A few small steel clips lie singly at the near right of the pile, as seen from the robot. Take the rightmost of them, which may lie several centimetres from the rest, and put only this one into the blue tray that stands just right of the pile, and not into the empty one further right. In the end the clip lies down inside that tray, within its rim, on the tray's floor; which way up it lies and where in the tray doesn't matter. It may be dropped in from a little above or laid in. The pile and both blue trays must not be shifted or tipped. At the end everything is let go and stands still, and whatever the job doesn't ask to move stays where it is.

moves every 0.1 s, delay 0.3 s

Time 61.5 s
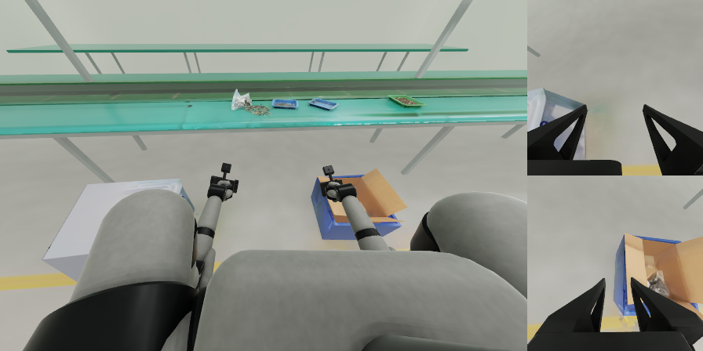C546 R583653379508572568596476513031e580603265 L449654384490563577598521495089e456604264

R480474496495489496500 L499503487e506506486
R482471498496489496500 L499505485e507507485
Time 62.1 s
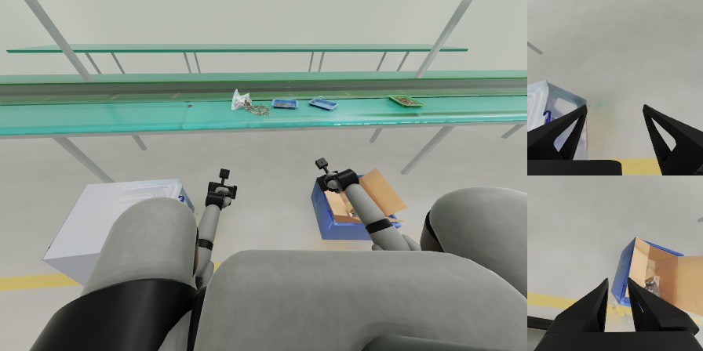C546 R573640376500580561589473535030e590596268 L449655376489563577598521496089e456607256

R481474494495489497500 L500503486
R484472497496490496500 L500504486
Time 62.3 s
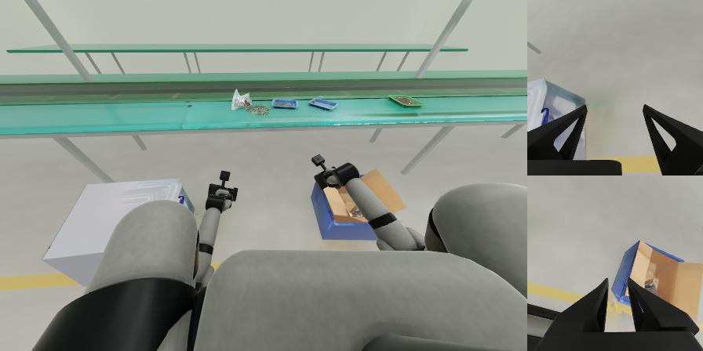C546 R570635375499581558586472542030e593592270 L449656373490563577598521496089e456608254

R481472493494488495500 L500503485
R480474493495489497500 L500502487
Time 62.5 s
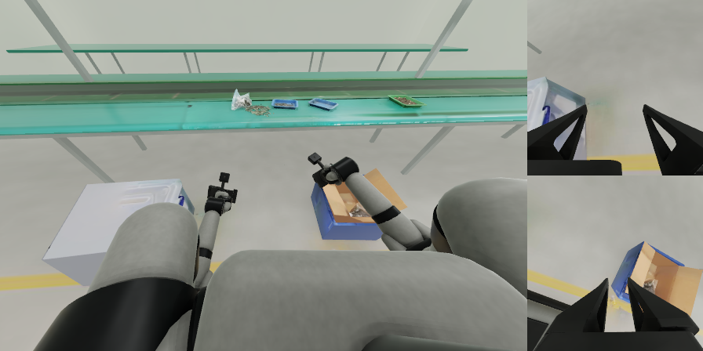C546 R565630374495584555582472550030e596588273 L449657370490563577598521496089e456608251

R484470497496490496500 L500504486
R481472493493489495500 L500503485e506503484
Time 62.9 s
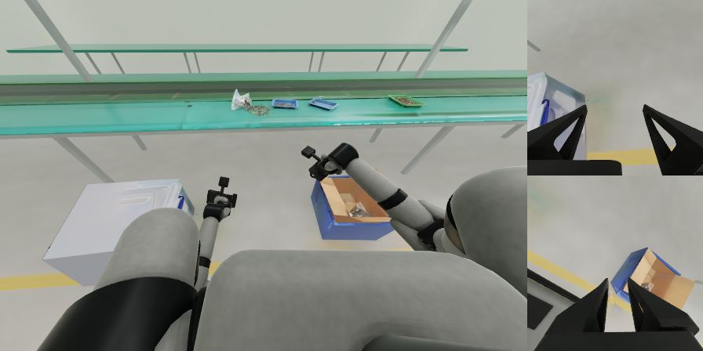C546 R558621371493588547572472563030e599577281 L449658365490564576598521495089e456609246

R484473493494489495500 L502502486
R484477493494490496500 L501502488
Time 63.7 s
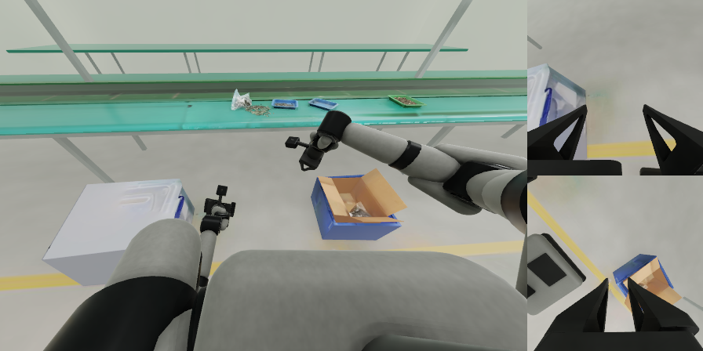C546 R542600365491596527546480586030e599544294 L449661353489564576598521496089e458610235

R480471497497489497500 L500502487
R479472494495488496500 L501501486
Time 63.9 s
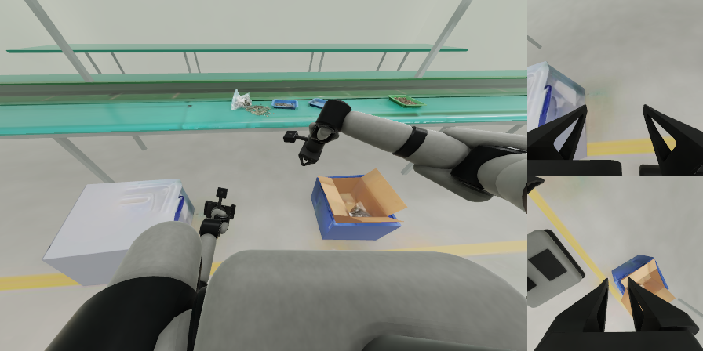C546 R539597363491597522540483590030e597539295 L449661351489564576598521496089e458609233

R481475495495490496500e481460502 L501502487
R480471497496489496500e478460500 L501503486
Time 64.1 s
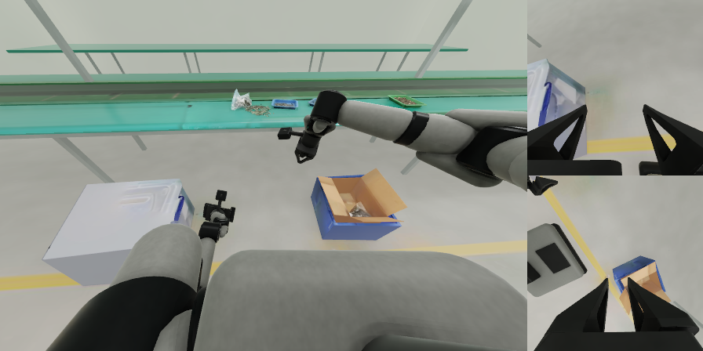C546 R535592363492598519534485593030e594531297 L449661349489564576598521496089e458609230

R480472494495489496500 L500501487
R480474494496489497500 L500501488
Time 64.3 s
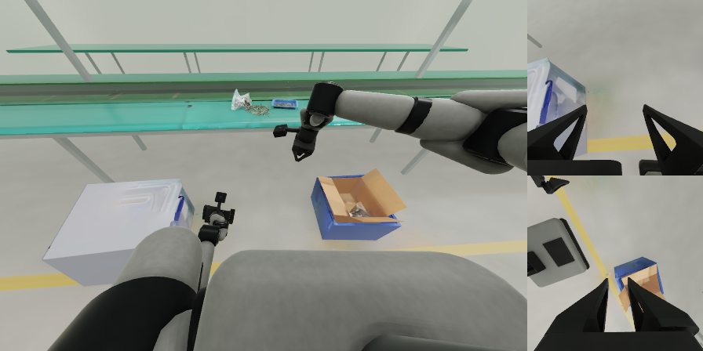C546 R531588361493599514526488596030e590524297 L449662346490564576598521496089e458609228

R484479496497491497500 L501502489
R490486496497493497500 L501500492
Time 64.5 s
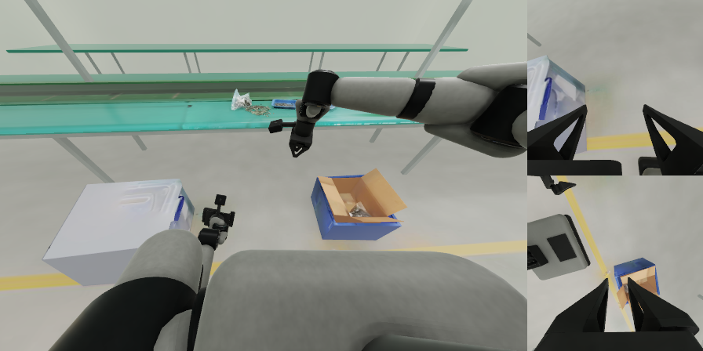C546 R528583360494599509519492598030e586517297 L449662343490564576598521496089e458608225

R491488497498494497500 L501500494
R492490498498495498500 L500500495
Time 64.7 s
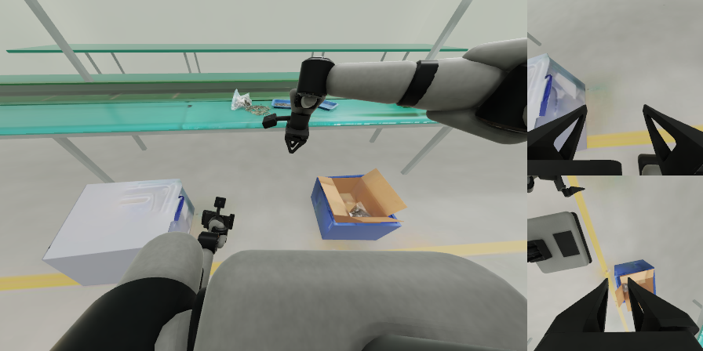C546 R524578359495600506513494599030e583513297 L449663341490564576598521496089e458608223

R494492498498496498500 L500499496
R497496498499497498500 L501498498
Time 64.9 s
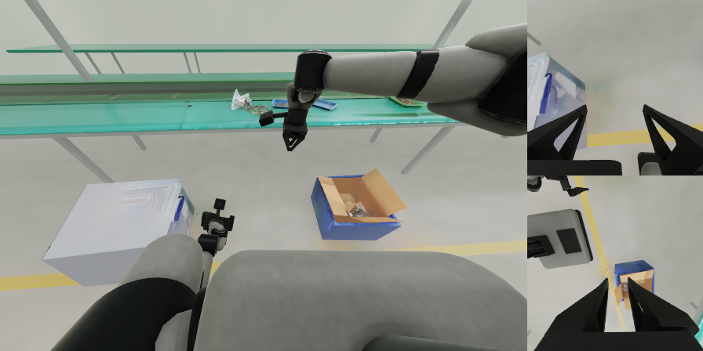C546 R522576358496600504509496600030e581510297 L449664340490564576598521495089e458608222

R497497498499497498500 L501498499
R496496498499497498500 L500499498
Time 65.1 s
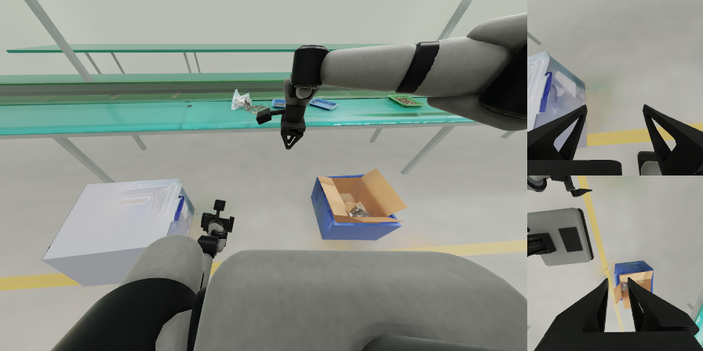C546 R521574358497600503507498600030e580509297 L449664339490564576598521496089e458607221

R496494498499497499500 L500499497
R496494498499496499500 L501499497
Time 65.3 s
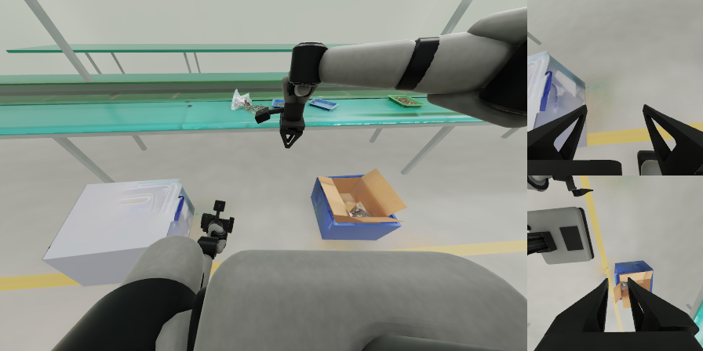C546 R520573358498600502505498600030e579508297 L449664338490564576598521496089e459607220

R498496499499497499500 L501498499
R499498500
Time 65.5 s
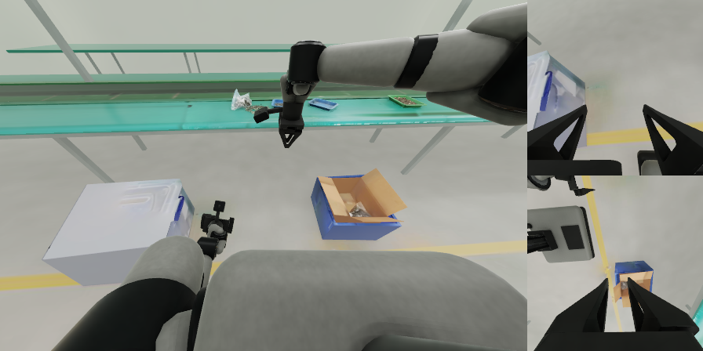C546 R520572357498600501503499600030e578507297 L449664337490564576598521496089e459607220

L500498501
L500498501
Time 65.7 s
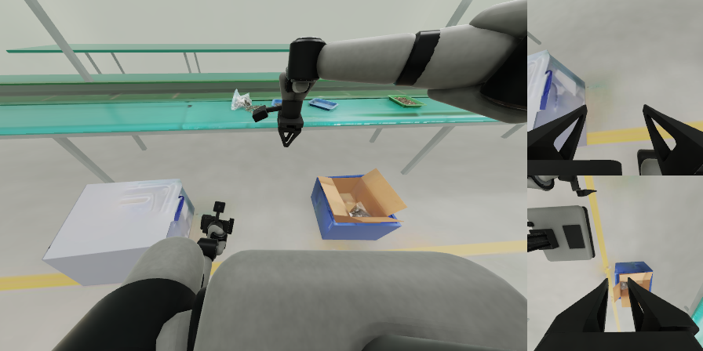C546 R519571357498600500501500600030e578507297 L449664337490564576598521495089e459607219

L500498501
hold
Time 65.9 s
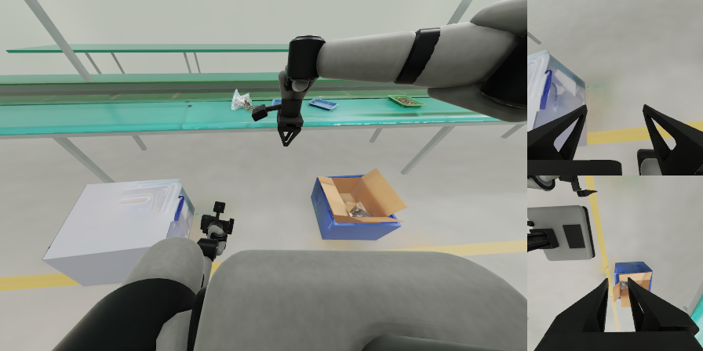C546 R519571357498600500501500600030e577507296 L449664337490564576598521496089e459607219

hold
B505500500
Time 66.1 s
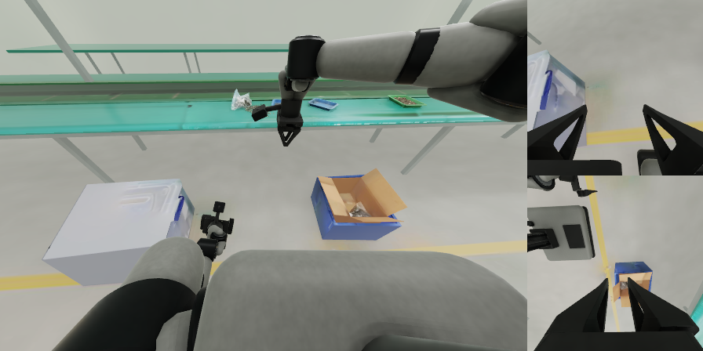C546 R519571357498600500501500600030e577507296 L449664337490564576598521496089e459607219

B510500501
B515500500
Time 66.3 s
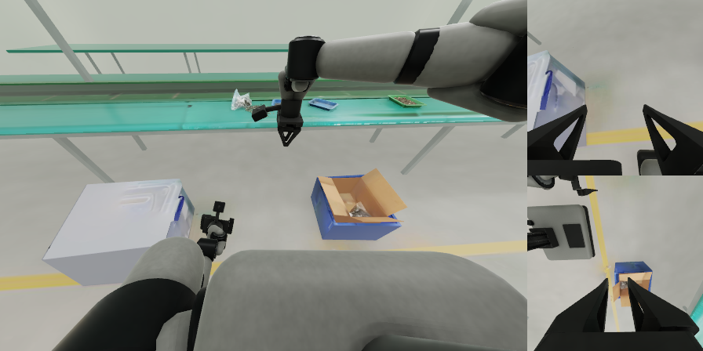C546 R519571357499600500501500600030e577506297 L449664337490564576598521496089e459607219

B518500500
B519500500
B519500500
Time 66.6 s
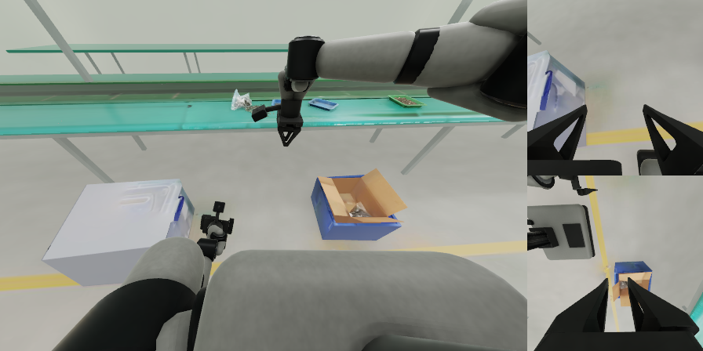C546 R519571357499600500501500600030e577506297 L449664337490564576598520496089e459607219

B519500500
B519500500
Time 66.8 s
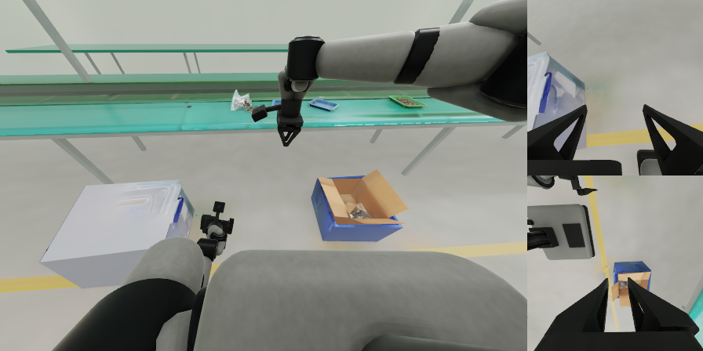C546 R519571357499600500501500600030e577506296 L449664337490564576598520496089e459607219

B519500500
B520500500
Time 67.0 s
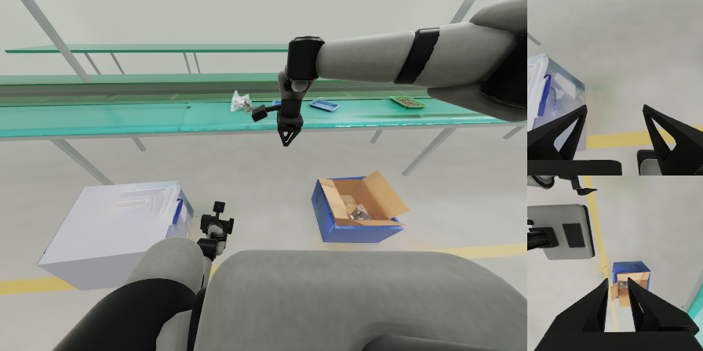C546 R519571357499600500501500600030e577506296 L449664337490564576598520496089e459607219

B520500500
B520500500
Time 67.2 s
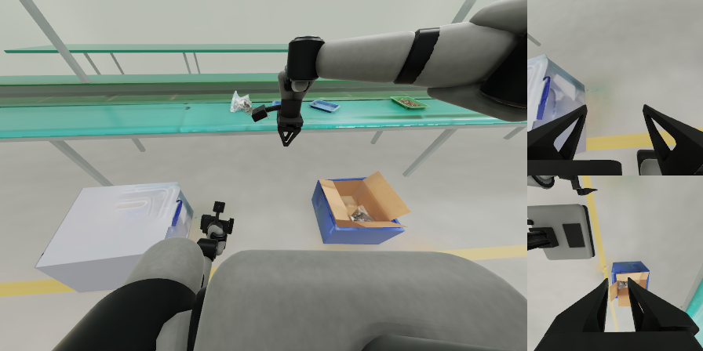C546 R519571357499600500501500600030e577506296 L449664337490564576598520496089e459607219

B520500500
B519500500
